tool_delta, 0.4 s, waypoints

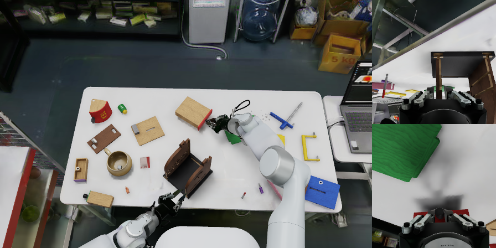R 80 1297 684, -52 71 47, -67 1 -74, 18. L -32 1246 338, 58 50 65, -74 -1 67, 20. Camera 1338, -2 89 46, 100 2 0

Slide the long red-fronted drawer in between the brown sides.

R485525459493493512482 L500500500500500500499
